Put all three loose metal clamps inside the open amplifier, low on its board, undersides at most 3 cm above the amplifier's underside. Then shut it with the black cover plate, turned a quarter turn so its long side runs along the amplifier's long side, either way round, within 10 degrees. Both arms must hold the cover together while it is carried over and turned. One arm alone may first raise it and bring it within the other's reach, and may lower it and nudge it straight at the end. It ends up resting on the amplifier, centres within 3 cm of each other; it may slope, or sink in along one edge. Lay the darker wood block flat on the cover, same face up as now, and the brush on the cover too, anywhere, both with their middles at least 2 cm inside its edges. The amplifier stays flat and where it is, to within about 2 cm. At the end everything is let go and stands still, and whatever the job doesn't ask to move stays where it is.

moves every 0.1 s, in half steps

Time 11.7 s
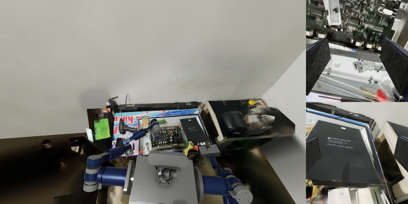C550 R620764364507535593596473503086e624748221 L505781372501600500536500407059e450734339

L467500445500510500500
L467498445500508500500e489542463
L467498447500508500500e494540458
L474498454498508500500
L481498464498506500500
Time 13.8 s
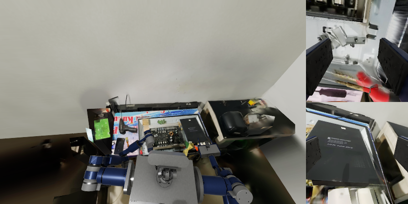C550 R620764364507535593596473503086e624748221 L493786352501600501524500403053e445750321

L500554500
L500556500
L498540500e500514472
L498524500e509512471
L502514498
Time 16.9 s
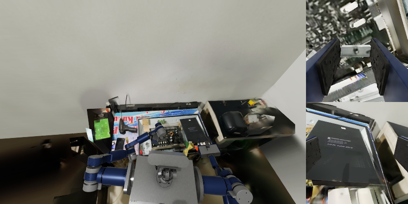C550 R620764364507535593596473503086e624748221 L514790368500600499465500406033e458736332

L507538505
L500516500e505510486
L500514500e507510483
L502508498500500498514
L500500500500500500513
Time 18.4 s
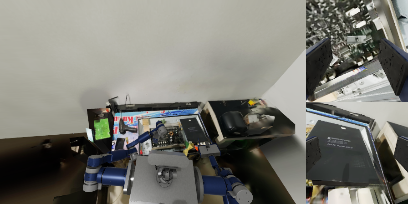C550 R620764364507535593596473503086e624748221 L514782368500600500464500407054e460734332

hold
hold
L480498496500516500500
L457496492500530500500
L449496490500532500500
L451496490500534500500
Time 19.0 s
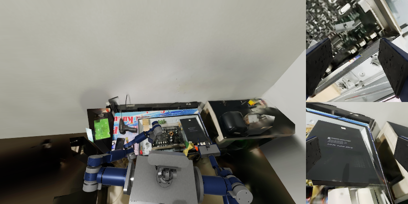C550 R620764364507535593596473503086e624748221 L506781367501600500446500416054e454738333

L451498490500534500500
L449498490500532500500
L449498490500532502500
L457498492500530502500e472514496
L471498494500518500500e485512493
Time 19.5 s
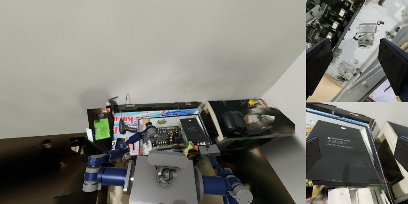C550 R620764364507535593596473503086e624748221 L494780364500600500423500436054e443742334

L478502496500514500500
L476504496500516500500
L480504496498514500500
L486504497498510500500
L494506499
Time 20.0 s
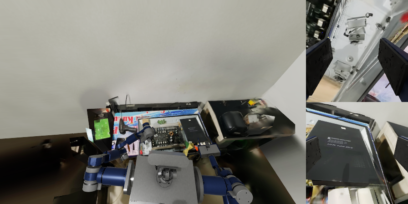C550 R620764364507535593596473503086e624748221 L489781364500600499416499445054e439743334

L498510498e505510488
L498512500e507510485
L500510500
L500510500
L500510498
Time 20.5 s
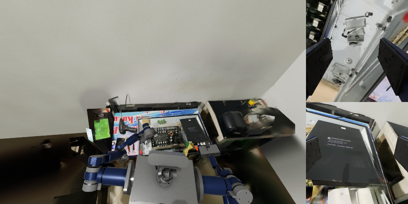C550 R620764364507535593596473503086e624748221 L489784363500600499416499445054e439745332

L500504498
hold
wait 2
L500524502500498500492
L500548504500496500492
L498554500
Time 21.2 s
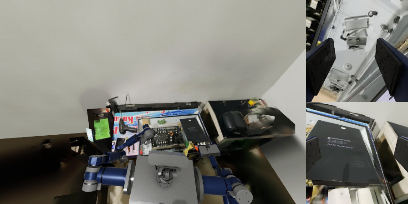C550 R620764364507535593596473503086e624748221 L489789364501600499417500444047e438746330

L500554498
L500540500
L498526500e504512482
L500514500e509510483
L502506498
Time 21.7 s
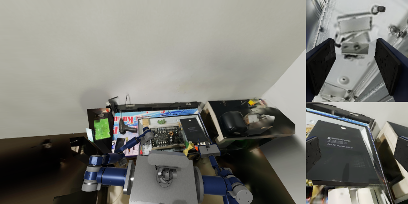C550 R620764364507535593596473503086e624748221 L488798364500600499417499444046e436750326

L500502500500500500460
L500502498500500500460
L500502498500500500472
L500502498500500500472
L500500498500500500472
L500472500
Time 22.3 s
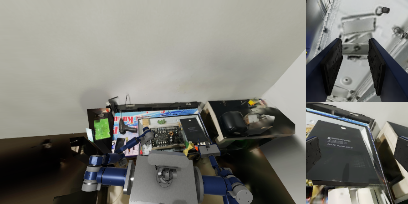C550 R620764364507535593596473503086e624748221 L489798364500600499417500444029e437749326

L500446498
L500436500
L500436500
L500464502
L500492502
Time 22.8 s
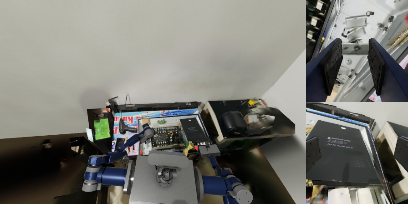C550 R620764364507535593596473503086e624748221 L489785364500600499417500444029e441746330

hold
hold
L529500509500502500490
L558500519500506500490
L564496522500506500490
L562496523500506500490
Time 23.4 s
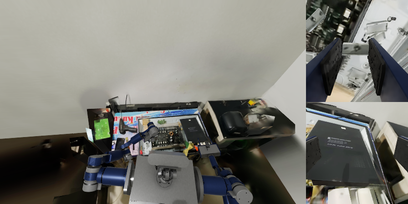C550 R620764364507535593596473503086e624748221 L499786367499600499416499446029e448741333

L566498524500506500490
L564496522500506500490
L564496522500506500490
L564498524502506500490
L562496523
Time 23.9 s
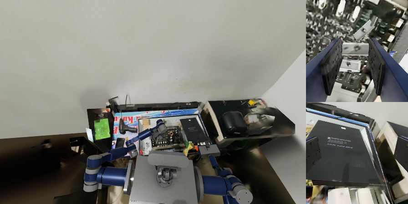C550 R620764364507535593596473503086e624748221 L516786374499600499413499451029e460729337

L562502523500506498490
L564508522500508498490
L543504514
L521526506
L510554505
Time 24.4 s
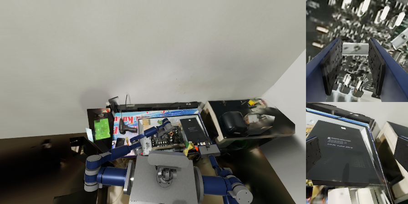C550 R620764364507535593596473503086e624748221 L528791378500600499411500454029e469719338

L504534502
L500512500
L502512500
L500508500500500500514
L500500500500500500513
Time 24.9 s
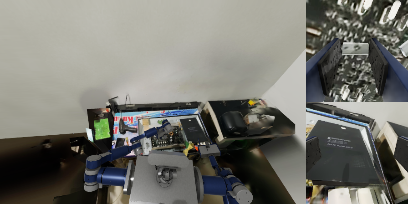C550 R620764364507535593596473503086e624748221 L528795378500600499411500454036e470719337

L500500500500500500508
hold
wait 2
L500452500500500500509
L500404500500500500509
L502438502
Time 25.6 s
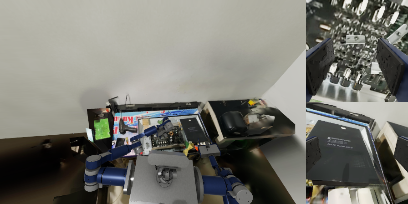C550 R620764364507535593596473503086e624748221 L528784378500600499411500455049e470717339

L500486500
hold
hold
hold
hold
L509494513511502489500
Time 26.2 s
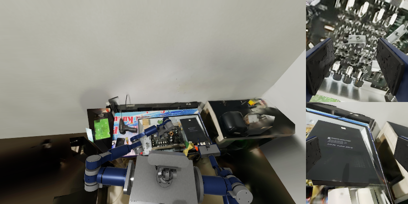C550 R620764364507535593596473503086e624748221 L529782379502600501411503455049e469718338

L518488524520502476500
L516488527522502472500
L516488525522504472500
L516490525522504472500
L516488527524502472500
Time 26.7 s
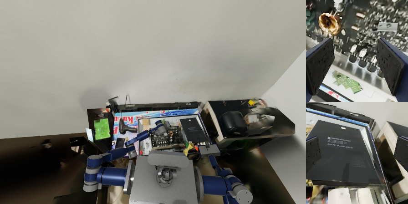C550 R620764364507535593596473503086e624748221 L534778386529593521415535461049e456734335

L518488524524502472500e465558463
L518488522522504472500e470554458
L522486522522502472500
L524484524522502472500
L528482524519506470500
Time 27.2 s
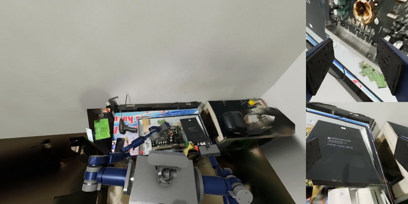C550 R620764364507535593596473503086e624748221 L541773392553575538427564475049e447746327

L534478525515508471500
L544474526511510469500e493512485
L551468530507514467500e498502496
L531478515504508482500
L531480513503506484500
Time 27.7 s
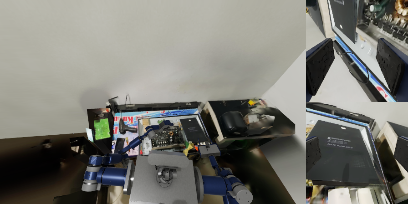C550 R620764364507535593596473503086e624748221 L551767398573557538444581487049e444749325

L542476518504510480500
L538474517504510480500
L521484510503506490500
L517488509501504492500
L521488508501504490500
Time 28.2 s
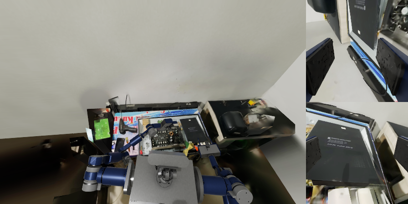C550 R620764364507535593596473503086e624748221 L559762401583545534454589493049e444746328

L519488508503504490500
L515488507503504492500
L513490507501502494500
L510494505499502494500
L508494503499502494500
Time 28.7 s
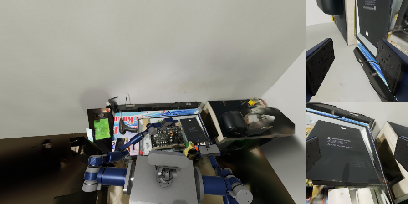C550 R620764364507535593596473503086e624748221 L563760403586539532461592495049e444745330

L508492505502502496500
L508494505502502496500
L508494503
L504498502
hold
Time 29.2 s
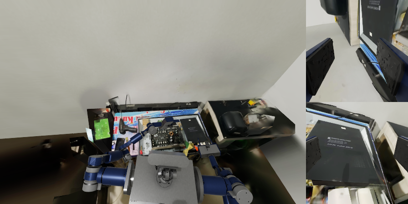C550 R620764364507535593596473503086e623749222 L565759404588537531463593496049e444744331

hold
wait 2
R482506504489500489500
R463512509478498478500
R459510512476498476500
R459508512476500476500
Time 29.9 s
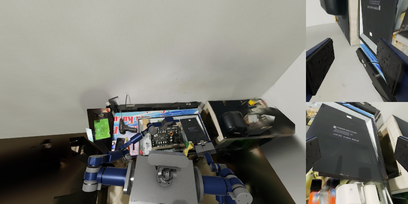C550 R612767366512548587591460510086e612756232 L565759404588537531463593496049e444744331

R459508512476500478500e394534578
R457508512476500478500
R457510512476500478500
R459510512476500476500
R457510510474500476500
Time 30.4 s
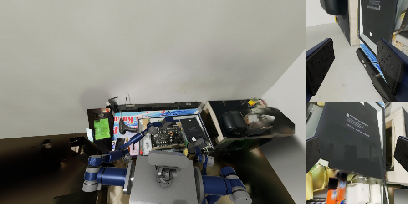C550 R601770368525564573579443522086e584759251 L565759404588537531463593496049e444744331

R455508510474500476500
R457508512476500476500
R461508511478498480500e452482550
R476504506487498487500e477490532
R482504506489500489500
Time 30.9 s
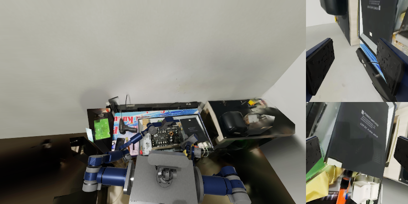C550 R592772370537571560568435534086e569754263 L565759404588537531463593496049e444744331

R480506506485500485500
R480506506487498487500
R486504505491500493500
R495506507
R501506506
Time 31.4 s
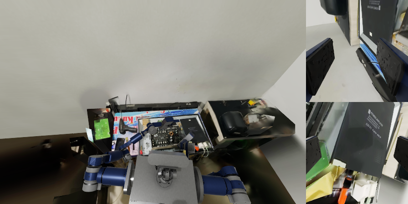C550 R589774372542573554563434540086e565752268 L565759404588537531463593496049e444744331

R503508506
R503508506
R505508506
R503508506
R502504504
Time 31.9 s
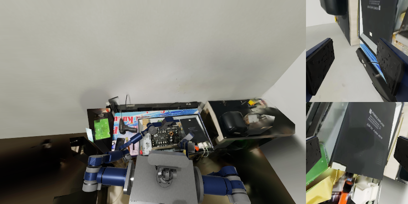C550 R590776373543573554563434540086e566752269 L565759404588537531463593496049e444744331

hold
hold
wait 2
R507522511
R516542525
R523544528
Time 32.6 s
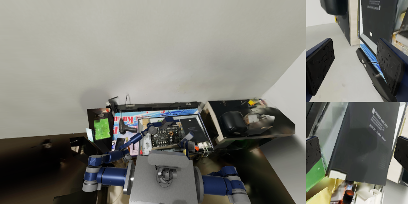C550 R592782377542573554563434540086e568753270 L565759404588537531463593496049e444744331

R523542530
R518532524
R514522517
R503508510499492488500
R494498505498484476500
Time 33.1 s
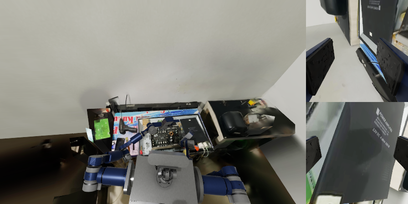C550 R595788382545571555557430543086e572755272 L565759404588537531463593496049e444744331

R495496507500482472500
R499498506498482472500
R507500507499490484500
R515502509
R510482503516504497500
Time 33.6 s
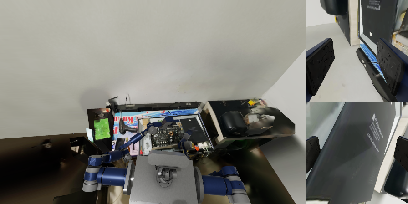C550 R596787384550562560542422546086e576757270 L565759404588537531463593496049e444744331

R504462496530508495500
R501462490534506493482
R501464488534506493482
R501470490528504494478
R501474492524504494483
